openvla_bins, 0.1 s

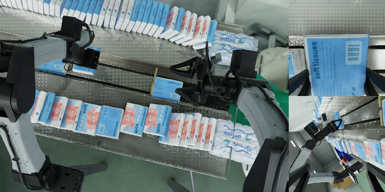R 98 -48 678, -88 -17 45, 26 62 74, 97. L -226 -141 883, 6 0 100, 98 21 -5, 83. Camera 901, 0 -27 -96

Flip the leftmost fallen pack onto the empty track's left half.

128 128 128 128 128 128 254 128 128 128 127 128 129 182
